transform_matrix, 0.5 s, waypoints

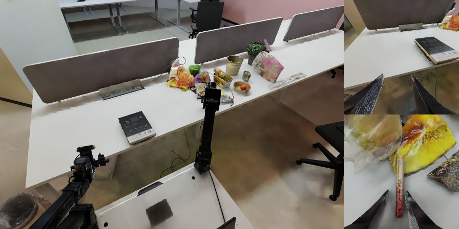R 459 -678 13, 46 -30 -84, -58 -82 -2, 33. L 268 202 135, 90 -23 -38, -25 -97 -1, 60. Camera -381 94 906, 65 -35 -68, -47 -88 0
right matrix: 0.678 -0.575 0.457 0.459 -0.490 -0.818 -0.303 -0.678 0.548 -0.019 -0.836 0.013; gripper: 0.033
left matrix: 0.362 -0.255 0.897 0.268 -0.108 -0.967 -0.231 0.202 0.926 -0.013 -0.377 0.135; gripper: 0.060

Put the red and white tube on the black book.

right matrix: 0.673 -0.584 0.454 0.461 -0.483 -0.812 -0.329 -0.685 0.560 0.002 -0.828 0.013; gripper: 0.000
left matrix: 0.373 -0.269 0.888 0.267 -0.105 -0.963 -0.248 0.198 0.922 -0.001 -0.387 0.133
